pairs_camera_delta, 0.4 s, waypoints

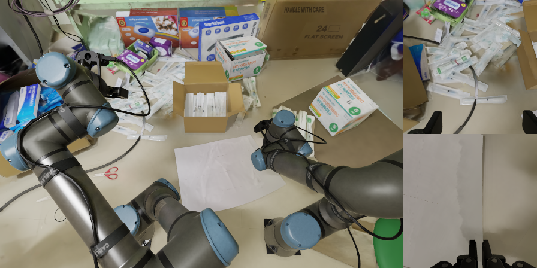R 310 96 1157, -3 49 87, 87 -41 26, 8. L -309 -132 799, 1 -1 100, 100 6 -1, 88. Camera 1064, 2 -49 -87

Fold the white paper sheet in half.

R: position x=-2 y=-12 z=-25 rotation rx=-2.3 ry=+1.6 rz=-0.5 grip=-8
